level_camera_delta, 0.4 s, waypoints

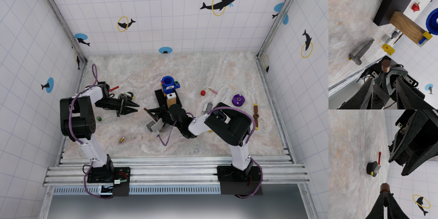R -111 843 464, -85 24 46, -20 -97 13, 5. L -179 833 481, 90 43 2, 34 -73 59, 25. Camera 945, -4 87 49, 100 4 0

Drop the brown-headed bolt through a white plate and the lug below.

R500500500500500500496 L525510508505498497499
